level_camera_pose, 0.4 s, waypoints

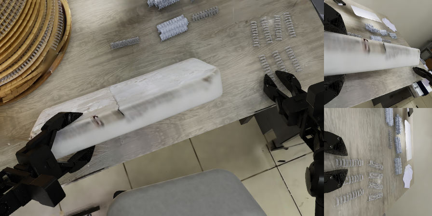R 275 848 330, -27 47 84, 95 0 30, 27. L -203 721 158, 54 52 66, 28 63 -73, 72. Camera 869, -4 96 27, 100 4 0
R569712333473547584595500530027 L449680290554552566528563427072

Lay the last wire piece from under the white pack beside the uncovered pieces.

R573698321473546584595500531028 L451683285552546572525573436045
